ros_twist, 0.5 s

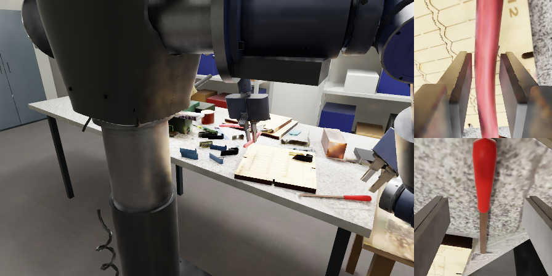R 442 -459 69, -17 38 -91, -89 -46 -3, 46. L 429 -62 127, 13 -15 -98, 6 99 -15, 18. Camera -393 -412 503, 76 51 -39, 56 -83 1

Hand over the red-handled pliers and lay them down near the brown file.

right_twist: {linear: {x: 0.000, y: 0.000, z: 0.000}, angular: {x: 0.00, y: 0.00, z: 0.00}}
right_gripper: {position: 0.046}
left_twist: {linear: {x: -0.049, y: -0.009, z: 0.003}, angular: {x: 0.03, y: 0.01, z: -0.27}}
left_gripper: {position: 0.000}
